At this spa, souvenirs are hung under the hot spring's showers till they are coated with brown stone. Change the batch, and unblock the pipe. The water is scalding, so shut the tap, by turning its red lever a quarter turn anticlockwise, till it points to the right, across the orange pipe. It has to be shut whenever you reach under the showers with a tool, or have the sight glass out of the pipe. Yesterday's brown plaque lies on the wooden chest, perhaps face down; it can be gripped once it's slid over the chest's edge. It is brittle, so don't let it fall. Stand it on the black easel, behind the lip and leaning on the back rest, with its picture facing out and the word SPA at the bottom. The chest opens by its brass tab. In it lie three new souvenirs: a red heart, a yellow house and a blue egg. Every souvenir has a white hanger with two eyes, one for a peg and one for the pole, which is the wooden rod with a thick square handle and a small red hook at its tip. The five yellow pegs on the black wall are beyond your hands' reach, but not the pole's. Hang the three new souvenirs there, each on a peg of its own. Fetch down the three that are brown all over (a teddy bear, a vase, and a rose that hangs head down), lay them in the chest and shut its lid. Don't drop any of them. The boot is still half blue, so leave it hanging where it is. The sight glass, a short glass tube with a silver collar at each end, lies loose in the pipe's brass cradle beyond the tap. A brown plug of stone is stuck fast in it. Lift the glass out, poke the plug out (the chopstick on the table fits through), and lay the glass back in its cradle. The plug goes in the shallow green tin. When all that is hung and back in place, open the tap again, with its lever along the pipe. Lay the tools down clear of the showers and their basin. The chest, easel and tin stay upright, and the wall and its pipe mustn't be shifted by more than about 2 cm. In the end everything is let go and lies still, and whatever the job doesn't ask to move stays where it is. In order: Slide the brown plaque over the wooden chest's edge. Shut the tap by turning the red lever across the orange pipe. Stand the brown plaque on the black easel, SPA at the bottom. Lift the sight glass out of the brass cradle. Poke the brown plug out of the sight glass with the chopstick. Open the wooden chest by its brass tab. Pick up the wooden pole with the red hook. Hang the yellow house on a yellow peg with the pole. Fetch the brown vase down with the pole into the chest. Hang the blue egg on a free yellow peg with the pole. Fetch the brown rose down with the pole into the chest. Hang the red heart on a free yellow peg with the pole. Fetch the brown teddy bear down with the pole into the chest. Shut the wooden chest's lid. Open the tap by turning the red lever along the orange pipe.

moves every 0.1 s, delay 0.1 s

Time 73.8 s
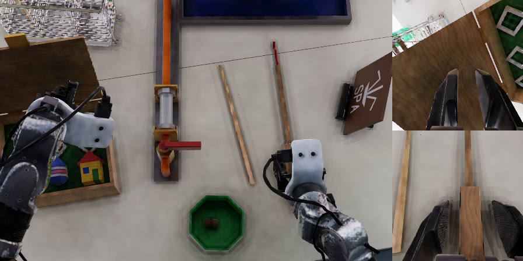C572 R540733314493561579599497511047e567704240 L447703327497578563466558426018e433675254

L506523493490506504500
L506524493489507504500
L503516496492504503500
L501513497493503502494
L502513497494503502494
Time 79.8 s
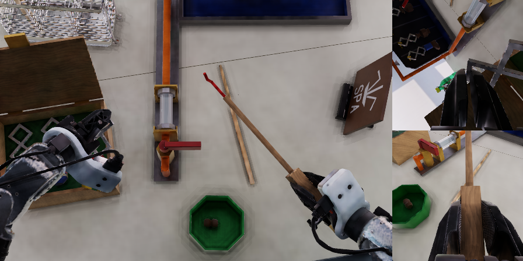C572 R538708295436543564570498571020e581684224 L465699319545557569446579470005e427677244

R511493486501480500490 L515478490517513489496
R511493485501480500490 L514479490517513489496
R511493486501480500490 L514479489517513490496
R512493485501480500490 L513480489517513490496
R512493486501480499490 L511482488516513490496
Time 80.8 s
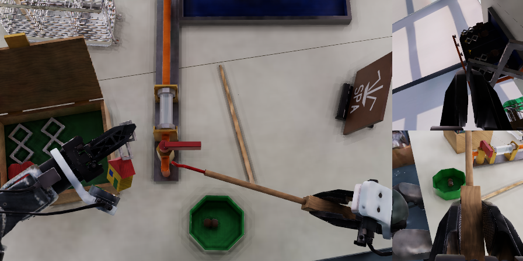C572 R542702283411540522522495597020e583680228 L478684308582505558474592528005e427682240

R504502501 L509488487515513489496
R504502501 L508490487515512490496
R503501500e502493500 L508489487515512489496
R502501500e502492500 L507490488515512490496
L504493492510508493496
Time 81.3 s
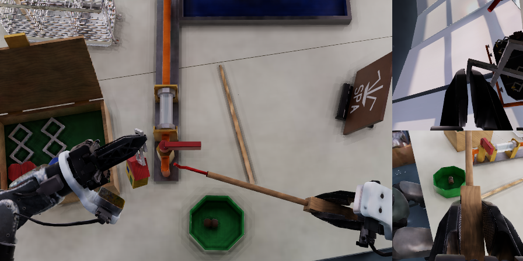C572 R543703283412541521522496597020e583679228 L483679302590480539497586551005e429686243

R500498502 L503495493509507494496
L504495493508507493496
L505495493509507493496
L503496495506505495496
L502496495506504495496
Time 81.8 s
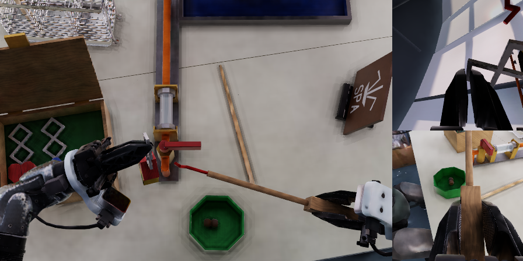C572 R543702283411540522522496597020e583678228 L485676299591467525511577562005e432688246

L503496495507505495496
L504495494508507494496
L504496495507506495496
Re501494500 L502498496504504496496
Re501494500 L500499498501502498496
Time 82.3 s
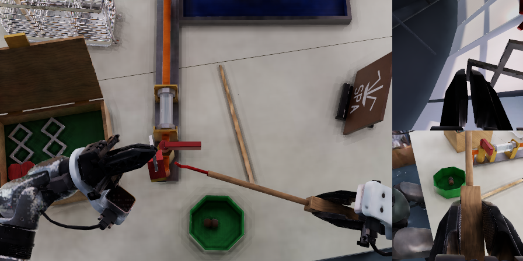C572 R543702283411541522522496597020e583678228 L486675297590459514521570568005e434689248

hold
hold
hold
hold
R492499501
R484497502
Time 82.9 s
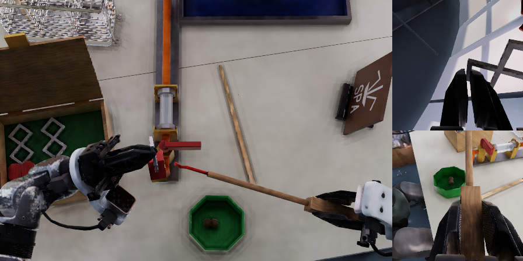C572 R543702283411541522523496597020e584676228 L486675296590459513522569569005e434689248

R478496502
R480495502
R486497501
R491497500
R492496500
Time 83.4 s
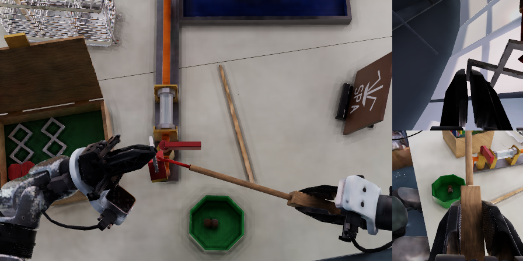C572 R536701285411541522523496597020e584675230 L486675296590458513523569568005e434689248

R492495500
R492494501
R495491501
R497488500
R499491500
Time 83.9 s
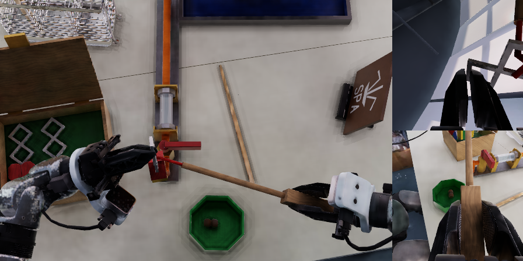C572 R534698285411541522523497597020e584674231 L486674296590458513523569568005e434689248

R499495500
hold
hold
hold
L500501500500500500514
L500500500500500500512
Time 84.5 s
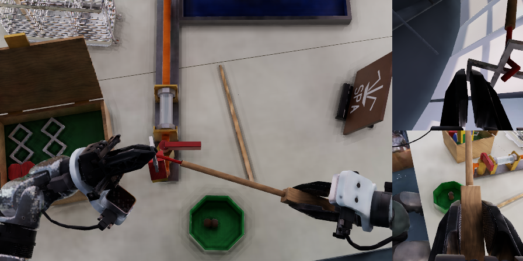C572 R534697285411541522523497597020e584673231 L486674296590458512523569568006e434689248

L490505499500499500508
L481510498
L477512499497495503500
L479512501494492506500
R502501502500501501490 L482508501493490507500
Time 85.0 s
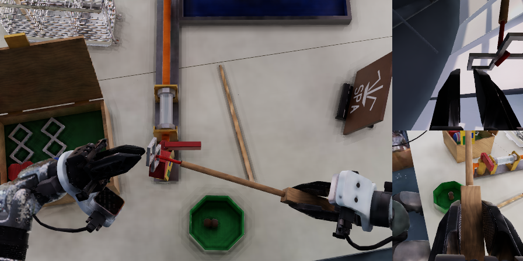C572 R534697285411541522522497597020e584673231 L481677296590459516520571568015e433688246

R504502503500502501490 L484503501494490506500
R508506508500506501490 L484504502493490506500
R512510512500509501490 L483503502493490505500
R516514518501512501490 L483503502493490505500
R518516522501514501490 L482503501493490506500
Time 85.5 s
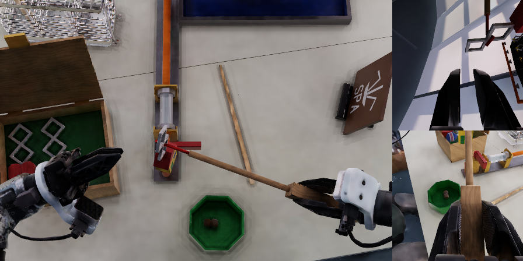C572 R536698288413540528529497596020e584675231 L473680298590471533503579561015e428686239

R519518524501516501490 L483503501493489506500
R519519525500517501490 L482504502493489506500
R517518524500518501490 L483503502494489506500
R516515523500518500490 L482503503494489507500
R513512521499518500490 L488501501496493504500
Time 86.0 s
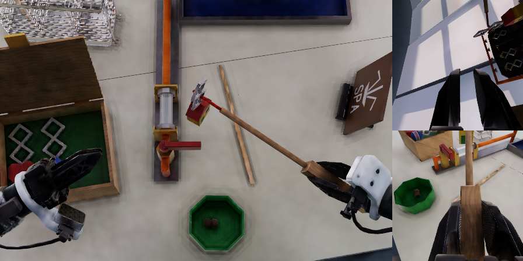C572 R544705298421537549552496586020e583679231 L466683299585484550486585551015e425682233

R511509520498519499490 L494499501499497502500
R507505519497520499490 L497499500
R502500517497520500490 L497500500
R499496517497521500490 L497500500
R498491517498522499490 L497500500
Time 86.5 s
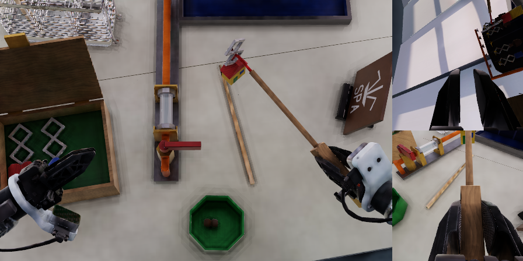C572 R548708307440541569575498566020e583681232 L464683299584487553483585549015e424680232

R495490517497522498490 L498500500
R494489518496523498490
R492490520495522498490
R491494520494522498490
R489499520494519498490
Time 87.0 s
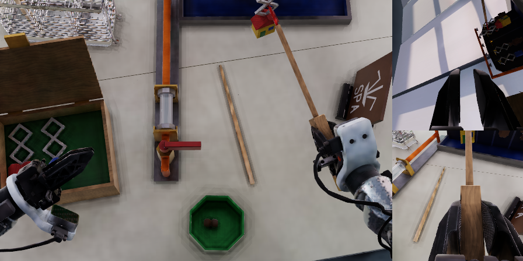C572 R546701317468544584593497537020e582682240 L463682299584487553482585549015e424680232

R488502519495516498490
R490507515494512498490
R492507512496509498490
R493506510498506499490e487510516
R493504509499504499490
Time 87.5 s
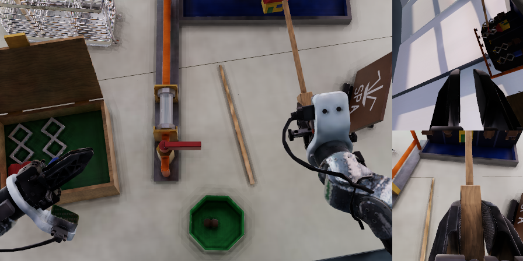C572 R541700324485548586598497519020e577685253 L463683299584487553482585549015e424680232

R493501508500503499490
R495499508501503498490
R494499507
R494498508501502499490
R494497508
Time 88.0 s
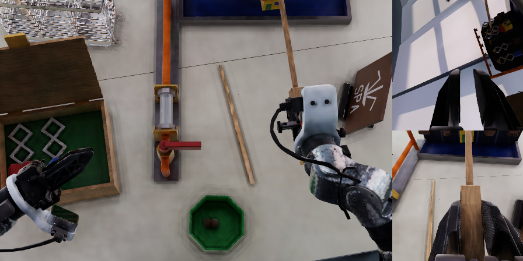C572 R538701327489550586599498514020e573687258 L463683299584487553482585549015e424680232

R496497506
R498498503
R498498502
R498497503
R498496503
R498496503
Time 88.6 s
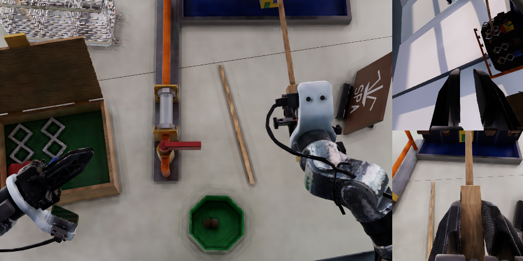C572 R537702329490551586599498513020e572688259 L463683299584487553482585549015e424680232

R498497502
R499498501
hold
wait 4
R500499506500501500490
R499498511500502500490
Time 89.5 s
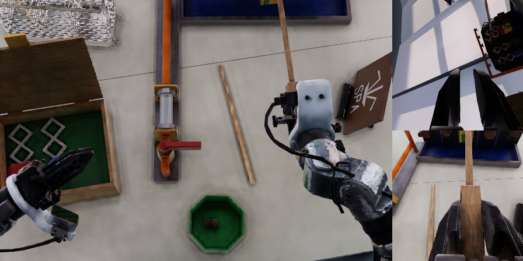C572 R536701330490549586599497513020e571688260 L463683299584487553482585549015e424680232

R499498515
R500500514
R501501513
R500502512
R499503511
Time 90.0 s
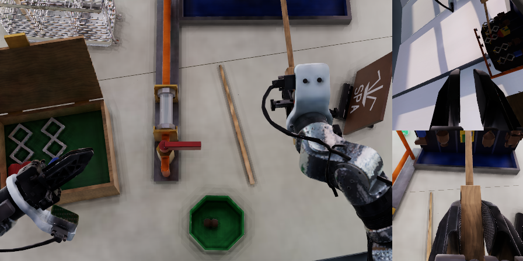C572 R536699336492549587599496511020e569687265 L463683299584487553482585549015e424680232

R499503510
R500505508
R500506506
R499508504
R499508502
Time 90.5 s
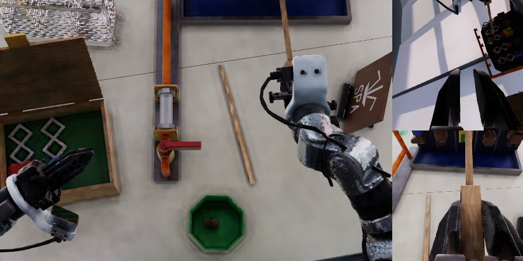C572 R536702339493550586599496511020e567686266 L463683299584487553482585549015e424680232

R499510501
R500512500
R500510499
R501508498
R500508496
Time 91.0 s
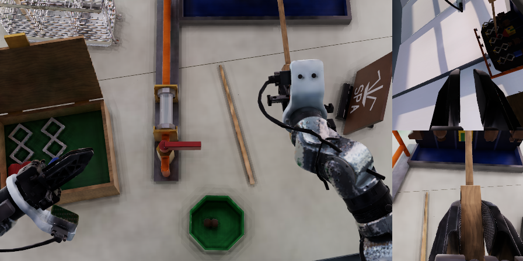C572 R536706339493550586599496510020e567688265 L463683299584487553482585549015e424680232

R499506494
R499505492
R499504490
R501503489
R502503488
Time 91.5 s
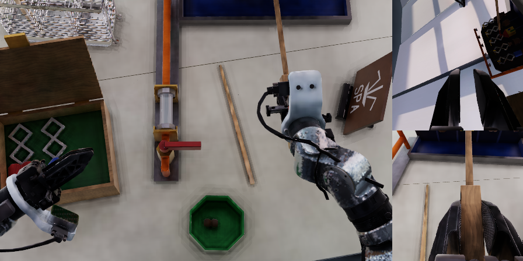C572 R536709336492550586599496512020e568690263 L463683299584487553482585549015e424680232

R502502485
R502502483
R491500488501499500490
R481498494501497501490
R479500497500497501490
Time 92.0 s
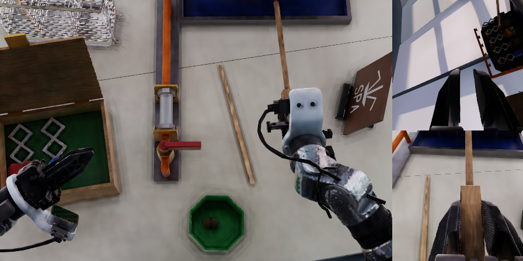C572 R535710330492549587599496512020e569692259 L463683299584487553482585549015e424680232

R483503496
R485502497499498500490
R486502498
R488502499
R490502499499498499490
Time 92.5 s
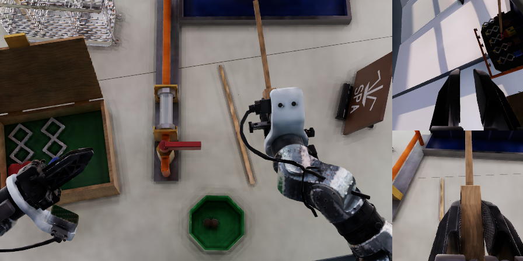C572 R528710330489549587599497515020e566694261 L463683299584487553482585549015e424680232

R492502499
R492502499
R492503499
R494502499
R498502499
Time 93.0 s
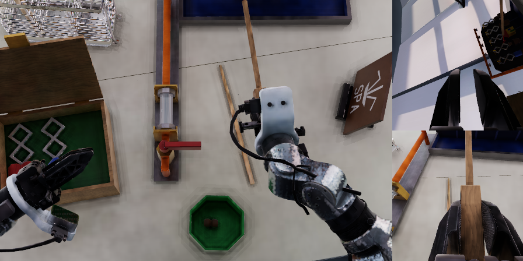C572 R524710330488549586599497516020e564694263 L463683299584487553482585549015e424680232

R499502499
R499502499
R499502499
R499502499
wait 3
R498500505
R498500510500499500490
R497500513
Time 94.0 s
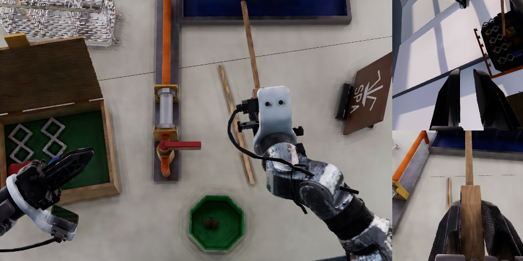C572 R524710331488549586599496516020e563694264 L463683299584487553482585549015e424680232

R498500513
R498499512
R499497511
R499495510
R498493509
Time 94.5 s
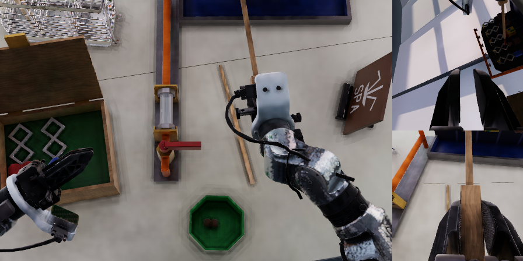C572 R523710336488549586599496516020e561693267 L463683299584487553482585549015e424680232

R498493507
R498494506
R498491503
R498488501
R499485499
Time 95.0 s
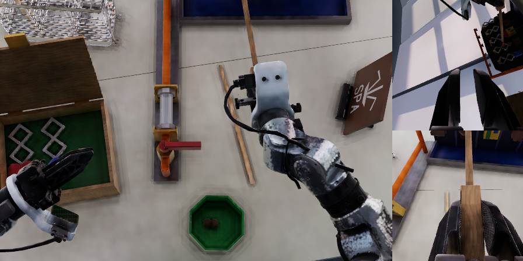C572 R523707339488550586598495517020e560691269 L463683299584487553482585549015e424680232

R501481499
R501485499
R500491500
R500494500
R500494501
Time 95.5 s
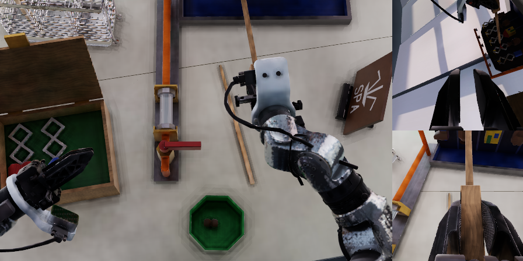C572 R522704339488550585598495517020e560689270 L463683299584487553482585549015e424680232

R500494501
R500494501
R500496501
R500497501
hold
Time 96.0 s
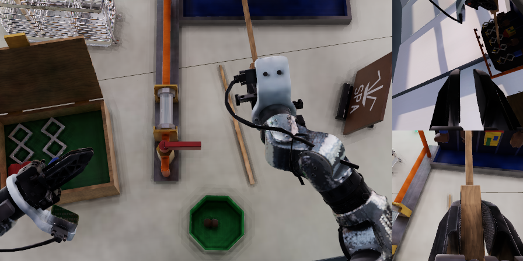C572 R522702339487550586598496517020e560689271 L463683299584487553482585549015e424680232

hold
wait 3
R500498500
R500497500
R500496497
R501496495
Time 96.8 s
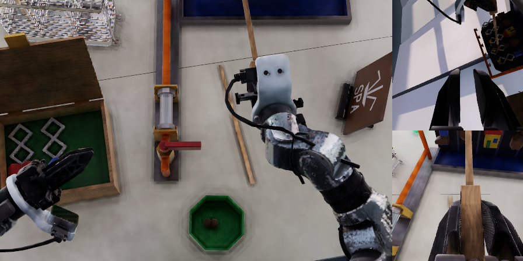C572 R522701339487549586598496517020e560688271 L463683299584487553482585549015e424680232

R501496493
R502498492
R502500489
R503501488
R503503485
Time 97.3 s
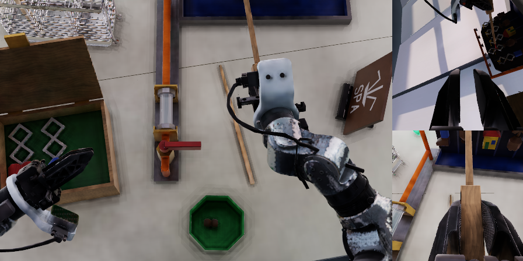C572 R523699336487549586599496517020e562688269 L463683299584487553482585549015e424680232

R503503483
R514503479499496500490
R524503475499492500490
R521502481499492500490
R513499478501488501490 L503499499501503499500
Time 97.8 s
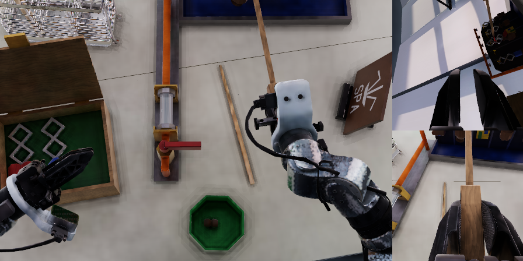C572 R530701328485550585598495520020e569688262 L463683299584487553482585549015e424680232

R516499474501486501490 L507498499503506497500
R520499467501483500490 L510498499504508497500
R513492468503481502490 L510501499503509497500
R509489469504480503490 L510500498503509497500
R509488471505480503490 L510501498503510496500
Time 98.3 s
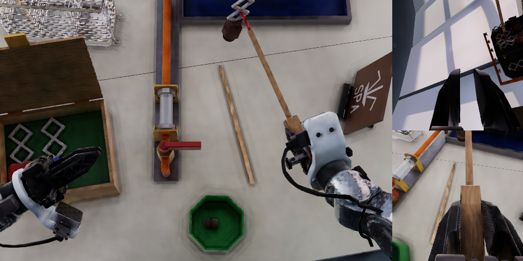C572 R536702313464551578590498543020e580683246 L467681298588481545490583555015e425682235

R508488474506479502490 L510501498503510496500
R508491474505479501490 L510500499503510497500
R507492476505480501490 L510501499503509497500
R507495476503480501490 L510500498503509497500
R506497478502480500490 L510500498504509497500
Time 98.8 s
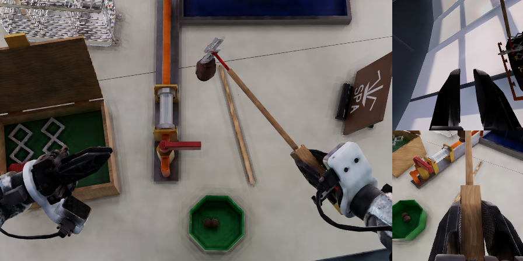C572 R538699301439545565572499569020e583680232 L471680297591473531503579561015e428683241

R506498479502481500490 L511500498504510497500
R504500480501482501490 L511500499504510497500
R502501480501482501490 L511500499503509497500
R500502482500483501490 L510500499503509498500
R499503484499485501490 L509500499503508498500
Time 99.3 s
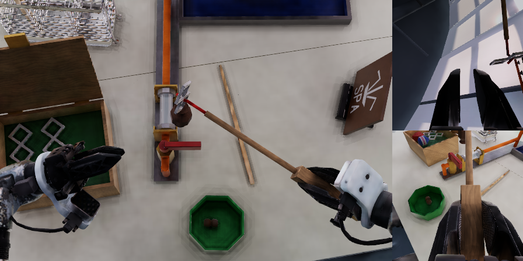C572 R538696293422541547550495587020e583679228 L475678296593467517515575564015e431685246

R499504487498488500490 L508500500503507499500
R499505489498490500490 L505501500502504499500
R498505490497491500490 L504501500
R498505491497492500490 L503501500
R498505491497493500490 L503501500
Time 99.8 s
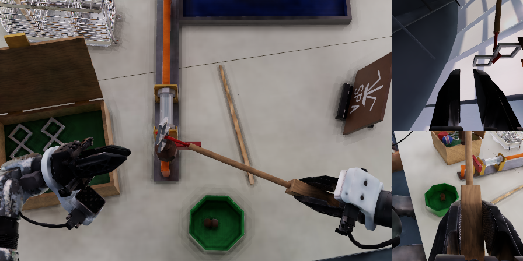C572 R535695288413539529529493595020e583679230 L477678296593464509522572566015e433685250

R499505492497494500490 L503501500
R501505495497497500490 L503501500
R503506497497499500490 L502500500
R503506498497501500490
R503505499497501499490
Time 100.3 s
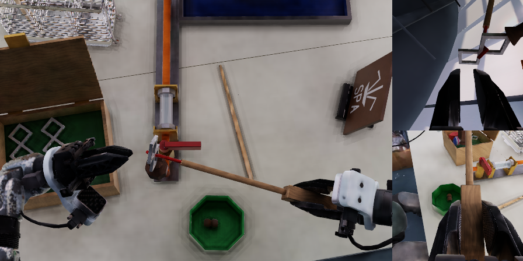C572 R534695286411539522521493597020e583679231 L477678296593464509522572565015e433685250

R503505499497502500490
R503505499497502500490
R503504499497502500490
R502503500
hold
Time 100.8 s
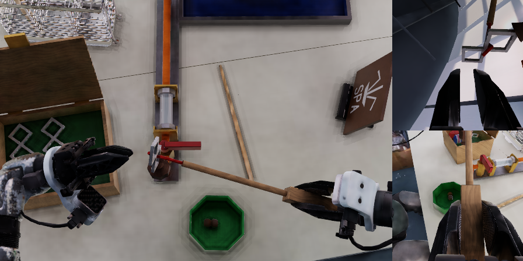C572 R534696285411540522522495597020e583679231 L477678296593464508522572565015e433685250

hold
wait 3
L507498501
L513496501500500499500
L516493500
L512493500501500497500
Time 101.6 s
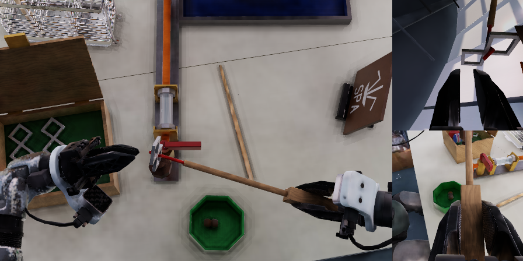C572 R535696285411540522522496597020e583679231 L480678296593465508522573565015e434685250

L510493500
L508494501
L507494500
L507495500
L507494500
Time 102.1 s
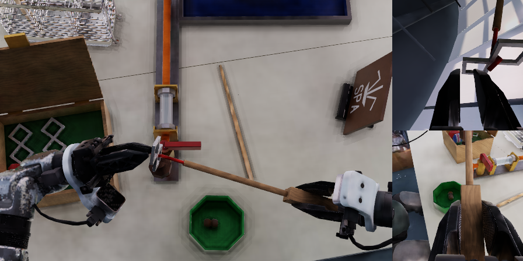C572 R535696285411540522522496597020e583679231 L484676296593464508523572565015e434686251

L506495500
L503496500
L501497500
L500497500
L500498500
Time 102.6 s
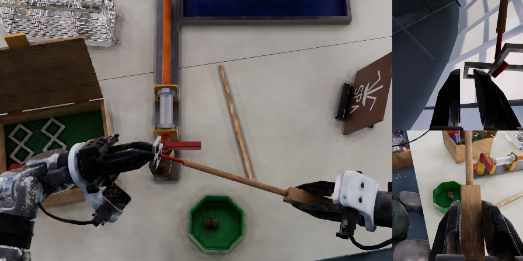C572 R535696285411540522523496597020e583679231 L486675296593463508523572565015e435687251

L500498500
L500498499
L499498499
hold
hold
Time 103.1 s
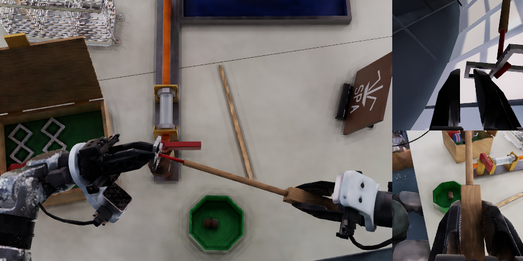C572 R535696285411540522523496597020e583679231 L487675296592462508524572566015e435687251

hold
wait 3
L500500500500500500484
L500500500500500500484
L500500500500500500495
hold
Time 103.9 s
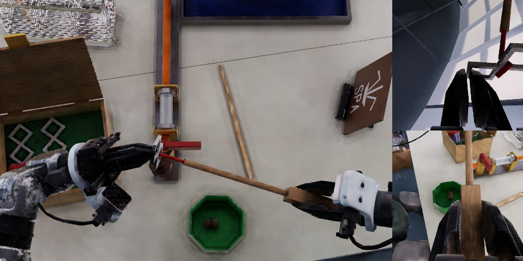C572 R535696285411540523523496597020e583679231 L486675296592462508524572566004e435687251

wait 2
R501502500
R502505501
R503508501
R503510502
R508511500
R512511499
R517510498
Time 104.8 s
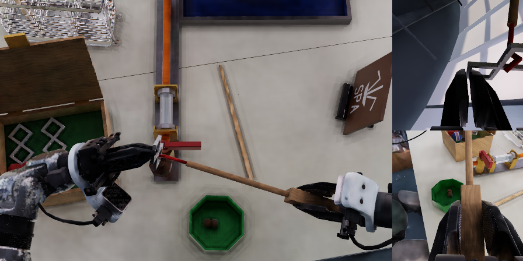C572 R536699285411539523523496597020e583680230 L486675296592462508524572566004e434687251

R519508498
R520507497 L497501504495495504496
R520506497 L495502508491490508496
R513504498 L493502509488487510496
R507502500 L494501509488487509496
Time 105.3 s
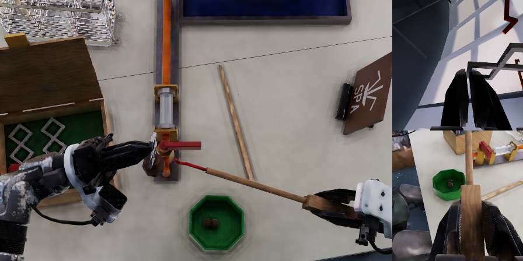C572 R543702284411539522523497597020e582681228 L485676299594470518513577562004e432686248

R503501500e503491501 L493501509487487509496
R502501500e503490501 L493501509487487509496
L492501509488487509496
L492501510488487509496
L491502511488486509496
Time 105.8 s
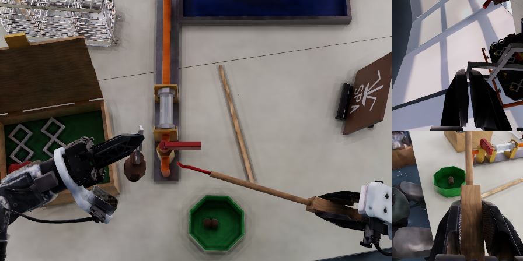C572 R544703283411540522522496597020e583680228 L481679303591492542486588546004e428682243

L490502511488485509496
L489503511487485509496
Re502492502 L490504512487486509496
Re502491502 L489506512487486509496
L489507512487486510496
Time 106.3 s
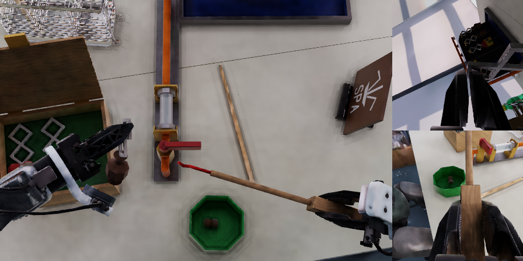C572 R544703283411540522522496597020e583679228 L477681308580514558465590526004e426678240

L488509512487485510496
L488509512487485510496
L487511512487485510496
L487511512487485510496
L486512512487484510496
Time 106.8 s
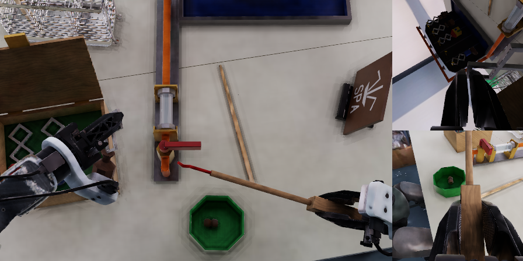C572 R544702283411540522522496597020e583677228 L471686314559541569446584497004e426674241

L486513512487484510496
Re501493502 L486515511487485510496
Re502493502 L486515511487485510496
L485516511487485511497
L482516512487484511497
